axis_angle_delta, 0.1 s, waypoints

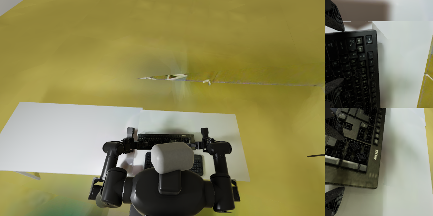R 438 -194 67, 40 44 -80, 30 -89 -34, 92. L 423 186 68, 47 -37 -80, -16 -93 33, 92. Camera -111 40 1378, 56 0 -83, 4 -100 3

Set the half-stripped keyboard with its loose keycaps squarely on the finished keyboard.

right position: -5.0 -0.8 0.7; rotation: 0.63 -0.08 0.77 2.6
left position: -4.4 -3.1 0.7; rotation: -0.94 -0.31 -0.15 2.2
